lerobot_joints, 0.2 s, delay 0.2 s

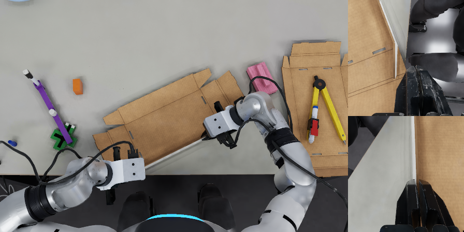R joints -55 -41 60 36 25 -21 82, 271 -67 40, -30 62 -72, 88 47 5, 2. L joints -25 79 -19 -58 -47 71 -43, 160 113 74, 7 -41 -91, -99 -15 -1, 0. Camera 60 6 938, 28 1 -96, 3 -100 0
{"right_j1.pos": -55.3, "right_j2.pos": -40.5, "right_j3.pos": 59.8, "right_j4.pos": 36.4, "right_j5.pos": 24.9, "right_j6.pos": -20.8, "right_j7.pos": 82.5, "right_grip.pos": 3, "left_j1.pos": -25.0, "left_j2.pos": 78.9, "left_j3.pos": -19.4, "left_j4.pos": -57.5, "left_j5.pos": -47.4, "left_j6.pos": 70.9, "left_j7.pos": -43.2, "left_grip.pos": 0}

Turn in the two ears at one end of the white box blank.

{"right_j1.pos": -55.3, "right_j2.pos": -40.5, "right_j3.pos": 59.8, "right_j4.pos": 36.4, "right_j5.pos": 24.9, "right_j6.pos": -20.8, "right_j7.pos": 82.5, "right_grip.pos": 0, "left_j1.pos": -22.4, "left_j2.pos": 75.9, "left_j3.pos": -32.4, "left_j4.pos": -51.7, "left_j5.pos": -35.0, "left_j6.pos": 62.2, "left_j7.pos": -42.2, "left_grip.pos": 0}
